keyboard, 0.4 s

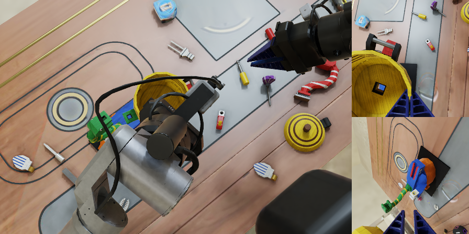R 164 928 462, -76 64 12, 57 74 -36, 13. L 11 854 306, 23 79 56, 73 24 -64, 4. Camera 1201, 0 94 34, 100 0 0

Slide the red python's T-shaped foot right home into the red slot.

R> d13 w8 i1 j2 x1 L> a19 r13 w36 k4 q5 l3 x4
